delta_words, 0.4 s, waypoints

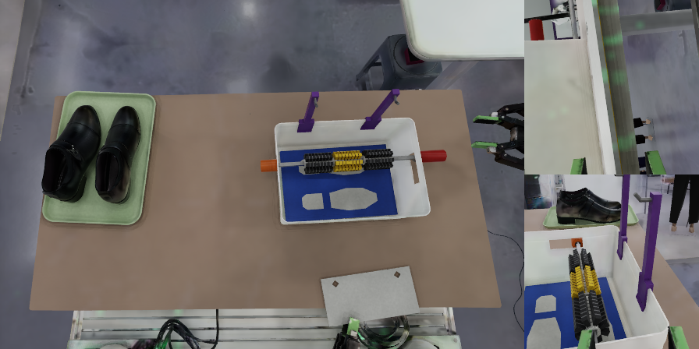R 457 623 241, -97 19 17, 15 -8 98, 50. L 222 844 -174, 31 12 94, -3 99 -12, 37. Camera 847, 0 97 23, 100 0 0

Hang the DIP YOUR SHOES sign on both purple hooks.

R right 0 tipaway 0 close 1 L right 5 down 2 away 9 tipaway 0 open 1
